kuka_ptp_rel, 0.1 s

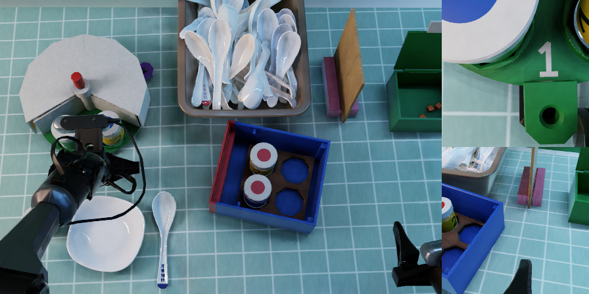R joints 9 33 -16 6 15 -6, 226 -254 191, 87 16 -47, 19 -98 0, 70. L joints -12 103 -54 10 25 -22, 371 244 28, 34 2 -94, 4 -100 -1, 0. Camera 53 40 1034, 33 0 -94, -1 -100 0

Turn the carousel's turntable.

R: GRIP(70.4)
L: PTP_REL {A1 -0.26, A2 -5.11, A3 2.78, A4 1.49, A5 -2.63, A6 0.41}
